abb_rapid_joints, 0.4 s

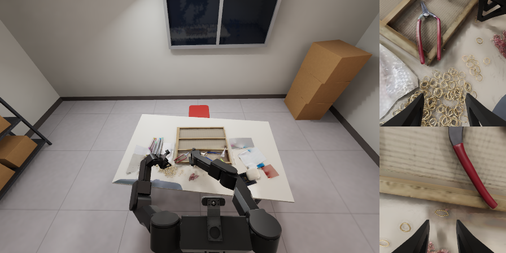R joints -62 -10 80 -41 -72 -42 73, 535 69 31, 2 1 -100, 14 -99 -1, 31. L joints 37 -34 -15 61 56 -59 -73, 516 282 97, 26 -55 -79, -83 -55 11, 50. Camera -122 73 1216, 68 3 -74, 1 -100 -3
T_ROB_R: MoveAbsJ [-62.0,-10.1,79.6,-40.6,-71.5,-41.7,72.8], vmax, fine, tool0;
T_ROB_R: g_MoveTo 31.2;
T_ROB_L: MoveAbsJ [36.5,-33.9,-15.1,61.2,56.1,-58.5,-72.5], vmax, fine, tool0;
T_ROB_L: g_MoveTo 49.5;

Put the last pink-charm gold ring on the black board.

T_ROB_R: MoveAbsJ [-61.4,-12.0,79.5,-36.3,-71.7,-39.4,71.4], vmax, fine, tool0;
T_ROB_R: g_MoveTo 32.6;
T_ROB_L: g_MoveTo 49.8;
